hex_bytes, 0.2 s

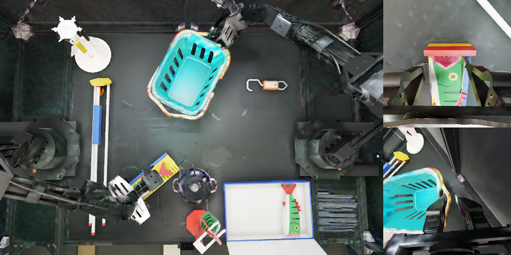R 78 768 365, -63 77 11, 45 24 86, 21. L -176 845 -151, -2 100 -2, -64 1 77, 59. Camera 888, 1 100 9, 100 -1 0

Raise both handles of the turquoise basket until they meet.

800800800800800800A1B807806806800800800000
